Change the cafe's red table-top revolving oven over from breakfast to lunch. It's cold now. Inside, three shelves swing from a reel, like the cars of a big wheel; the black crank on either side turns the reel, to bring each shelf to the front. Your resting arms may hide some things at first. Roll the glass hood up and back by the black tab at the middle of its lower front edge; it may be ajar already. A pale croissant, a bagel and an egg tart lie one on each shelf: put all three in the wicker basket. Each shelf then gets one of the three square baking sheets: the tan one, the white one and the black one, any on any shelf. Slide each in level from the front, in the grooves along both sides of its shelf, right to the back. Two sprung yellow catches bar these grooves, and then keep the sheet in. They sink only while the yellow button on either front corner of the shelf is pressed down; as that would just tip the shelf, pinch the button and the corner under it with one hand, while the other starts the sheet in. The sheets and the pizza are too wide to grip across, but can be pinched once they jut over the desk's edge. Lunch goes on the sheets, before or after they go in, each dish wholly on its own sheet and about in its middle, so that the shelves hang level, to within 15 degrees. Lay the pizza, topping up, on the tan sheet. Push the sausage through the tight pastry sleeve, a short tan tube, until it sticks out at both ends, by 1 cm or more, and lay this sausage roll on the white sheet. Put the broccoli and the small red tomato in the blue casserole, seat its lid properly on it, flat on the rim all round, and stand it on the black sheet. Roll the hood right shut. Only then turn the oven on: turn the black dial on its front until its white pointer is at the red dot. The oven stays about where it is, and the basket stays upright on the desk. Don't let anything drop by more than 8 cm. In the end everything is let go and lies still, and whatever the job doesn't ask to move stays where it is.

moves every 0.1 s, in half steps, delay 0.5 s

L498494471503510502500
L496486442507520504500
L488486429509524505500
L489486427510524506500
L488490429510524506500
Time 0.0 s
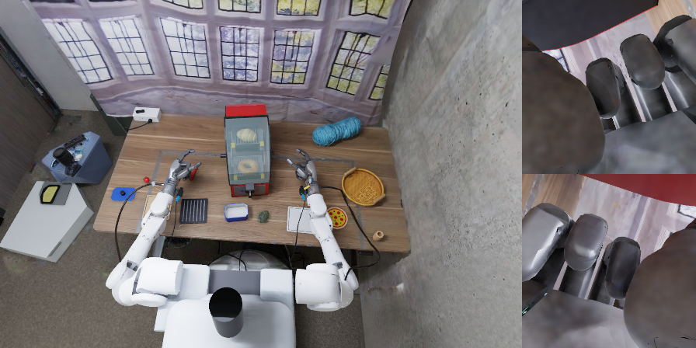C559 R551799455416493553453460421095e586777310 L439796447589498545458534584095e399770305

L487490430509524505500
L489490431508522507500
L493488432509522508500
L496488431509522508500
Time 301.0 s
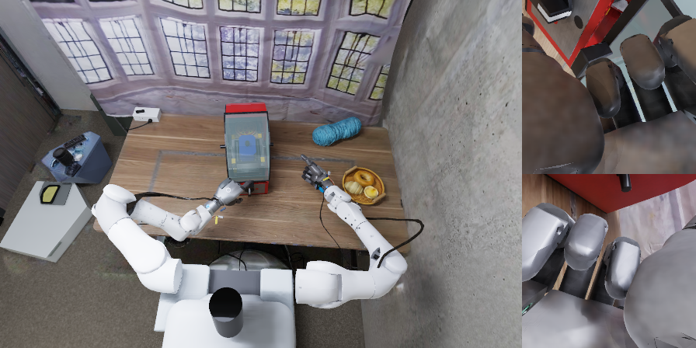C559 R561794450417483553488412454083e616746314 L493805413529580553539439570071e394722354

hold
hold
L499506502
L498512503
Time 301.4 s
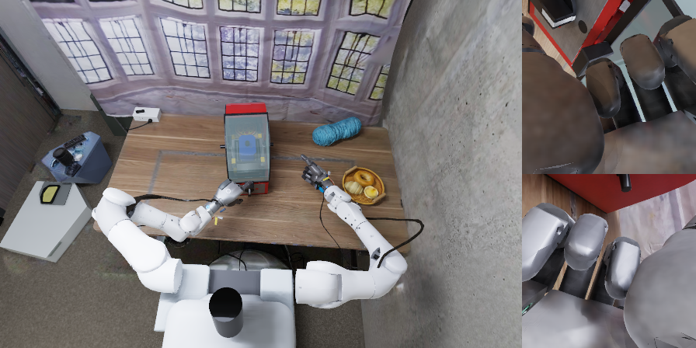C559 R561794450417483553488412454083e616746314 L494806413530579553539439569071e394725353

L501514503
L502514501
L504514500501502498500e495520488
L503512499e494520487
L500500500
L500500500500500500500
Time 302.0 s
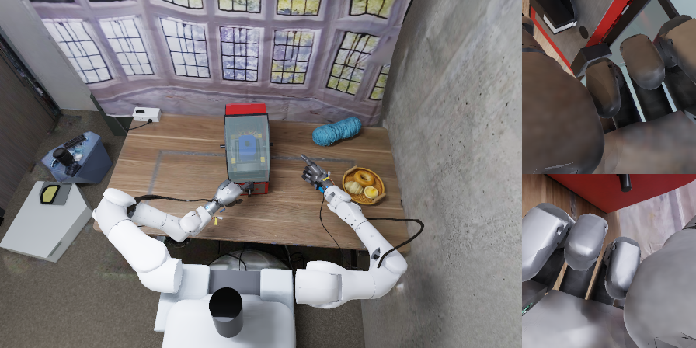C559 R561794450417483553488412454083e616746314 L493808413530579553539439569071e394726353

L500500500
hold
hold
hold
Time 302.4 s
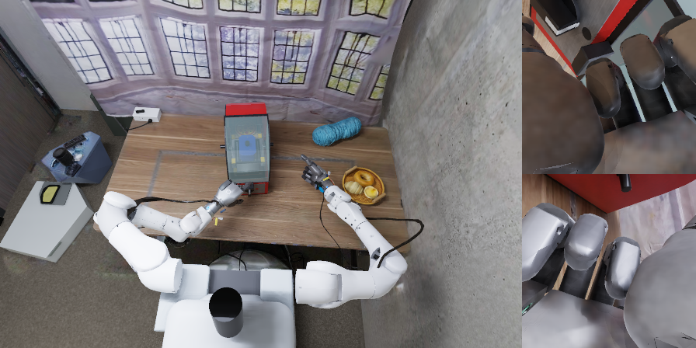C559 R561794450417483553488412454083e616746314 L494809414531578554539438568071e394728352

L500488484499498502500
L502474469496498502500
L509478445500500504500
L510486434505500507500
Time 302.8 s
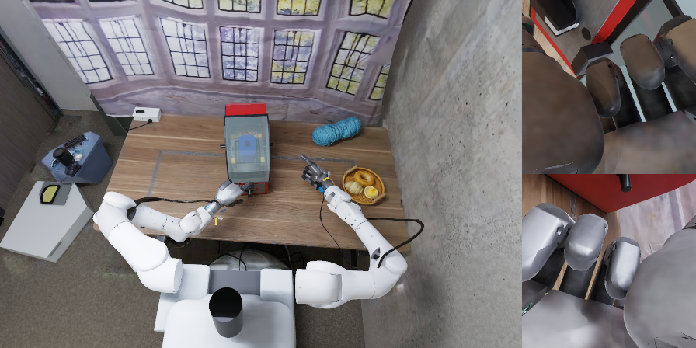C559 R561794450417483553488412454083e616746314 L494809414531578554539438568071e393728351

L511500433500502507500
L514512455507506516500
L516520479520506525500
L517524494525508528500e559520541
L515530497522510529500e561518538
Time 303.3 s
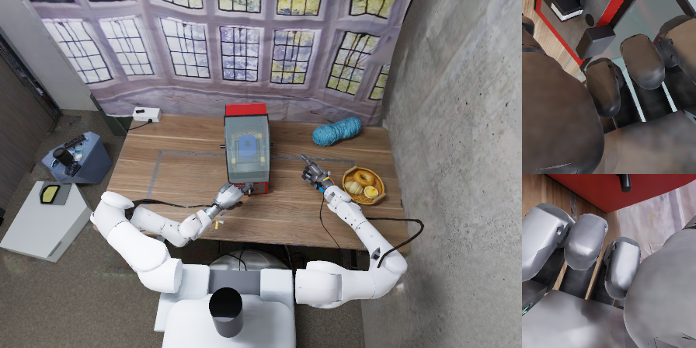C559 R561794450417483553488412454083e616746314 L494805406527578556540438567071e394727352

L509534505521508531500
L513528510524508530500
L506534513524506530500
L505536515524506530500
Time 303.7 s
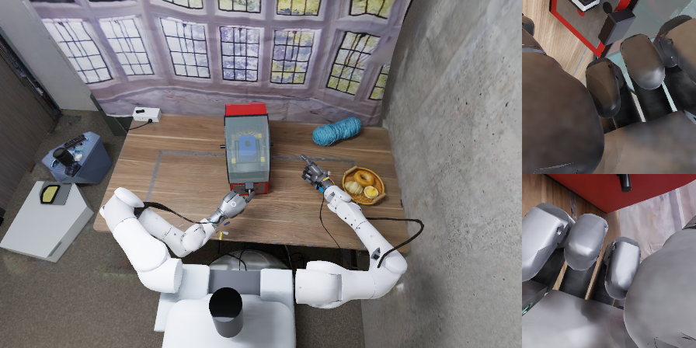C559 R561794450417483553488412454083e616746314 L498807400518574564552437558071e401730357

L512532516525508528500
L512530516525508528500
L514526515525508528500e529516505
L516526516524508530500e515518497
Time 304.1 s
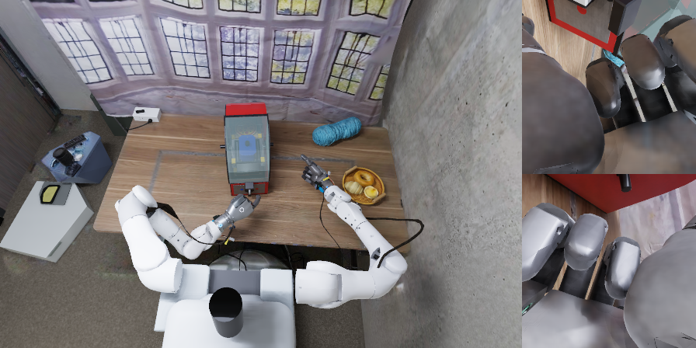C559 R561794450417483553488412454083e616746314 L501812402508565576568441543071e410734361

L517524519524506530500
L524518518525506528500
L530514515523506527500e519514499
L533512515522506529500e519512499
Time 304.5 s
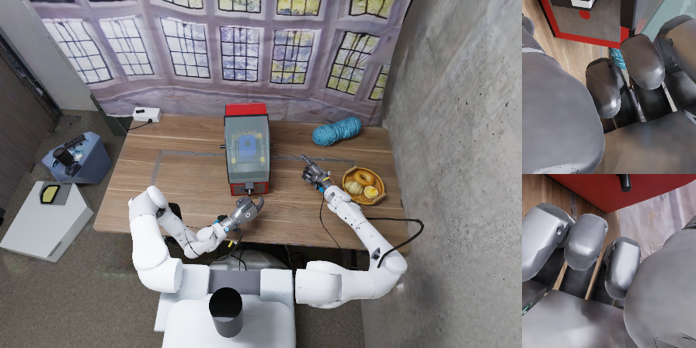C559 R561794450417483553488412454083e616746314 L504817405501550587582450528071e418738363

L534508517522504529500
L542504515524504530500
L538500522520504525500
L533498531516504521500
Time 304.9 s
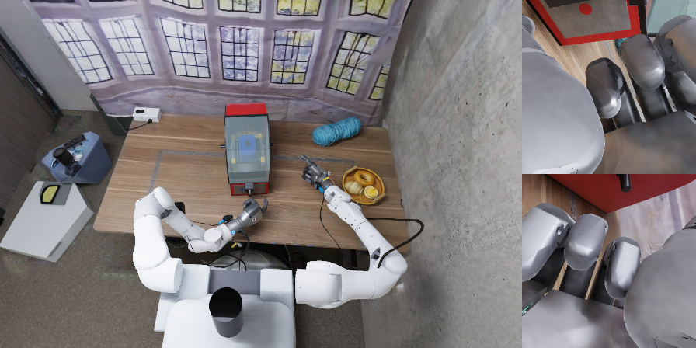C559 R561794450417483553488412454083e616746314 L508821408497534594592465516071e423740364

L515496541509500512500
L506494545
L496496539
L490498529
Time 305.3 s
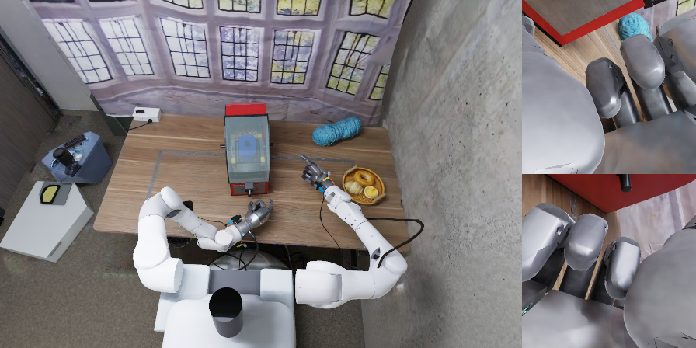C559 R561794450417483553488412454083e616746314 L515824411493518598598483510071e429741365

L485502514
L484504504
L480506502
L478508501
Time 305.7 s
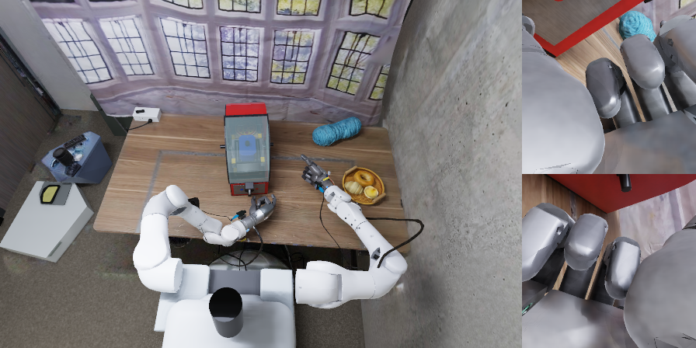C559 R561794450417483553488412454083e616746314 L516824419493514599599488509071e432740366

L477506500
L477506500
L479502500
L482500499
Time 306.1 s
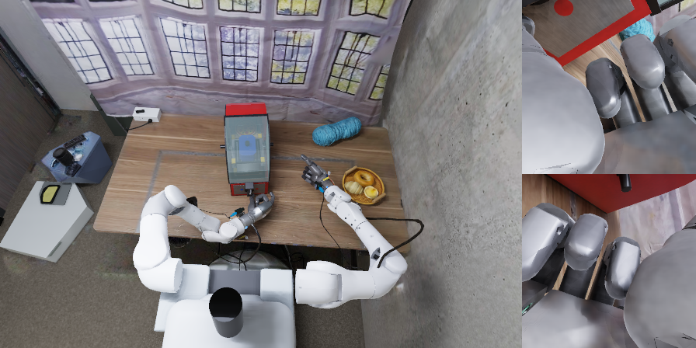C559 R561794450417483553488412454083e616746314 L514824420493514599599488509071e431740366

L487498499
L487494499
L487492499
L488492500
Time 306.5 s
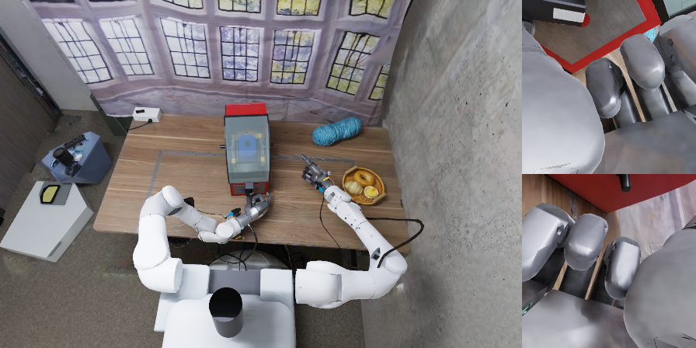C559 R561794450417483553488412454083e616746314 L510825420492514599599488509071e429740366

L493494500
L497496501
hold
hold
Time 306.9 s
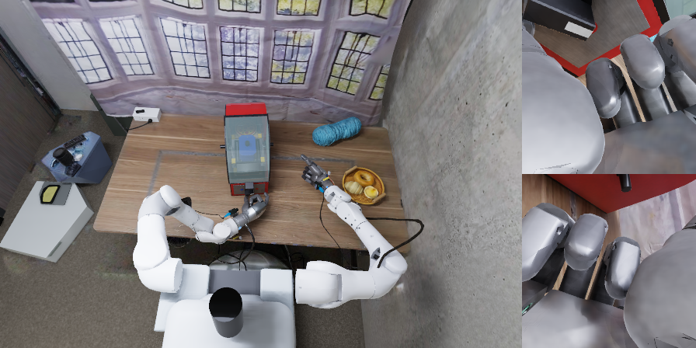C559 R561794450417483553488412454083e616746314 L507825420493514599599488509071e427740366

hold
L497496501
L496494500
L497496501
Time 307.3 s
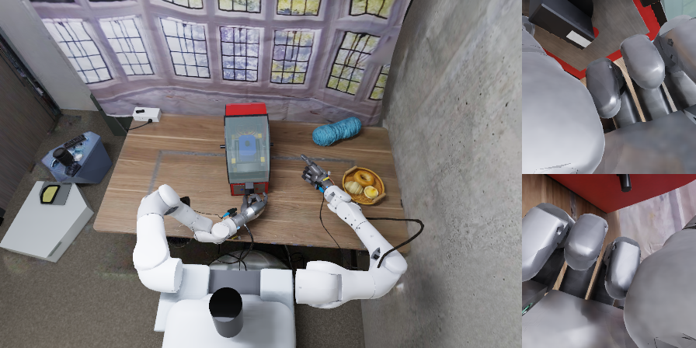C559 R561794450417483553488412454083e616746314 L506824420492514599599488509071e426739366

hold
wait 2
L500504488
L501510478
L502510453
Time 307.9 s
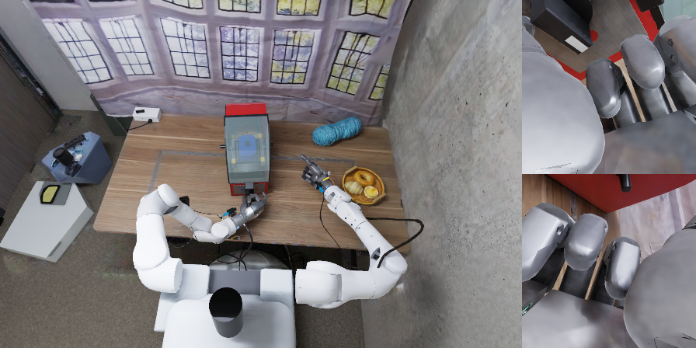C559 R561794450417483553488412454083e616746314 L506824420492514599599488509071e426739366

L504506433
L485482422497502501511
L463460421497502501511
L447448428499500502519e428468489
L446446430499500502516e415472476
L466468459497498501507
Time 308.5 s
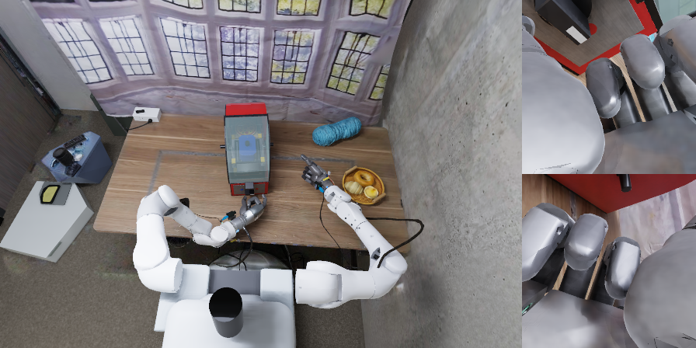C559 R561794450417483553488412454083e616746314 L506824413492513599599488510071e424738365

L489490487
hold
hold
hold
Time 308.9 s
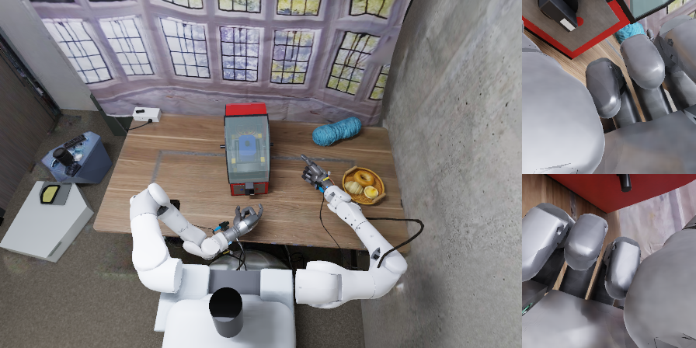C559 R561794450417483553488412454083e616746314 L497814397494513599599488508091e417735364

hold
hold
hold
hold
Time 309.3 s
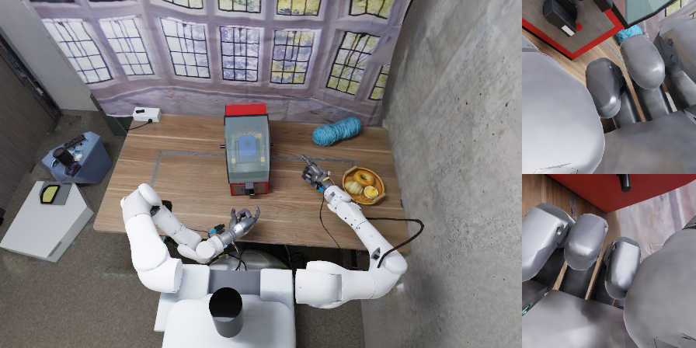C559 R561794450417483553488412454083e616746314 L496813396493514599599488509092e412733363

hold
hold
hold
hold
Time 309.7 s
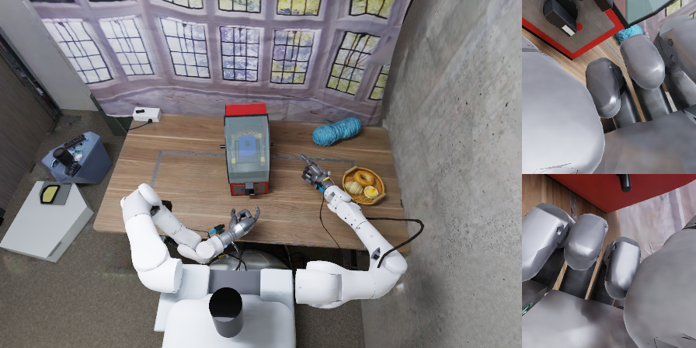C559 R561794450417483553488412454083e616746314 L496813396493514599599488509092e412733363

hold
hold
hold
hold
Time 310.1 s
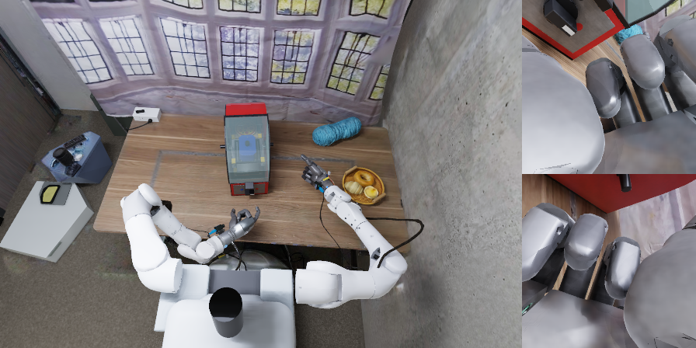C559 R561794450417483553488412454083e616746314 L496813396493514599599488509092e412733363

done
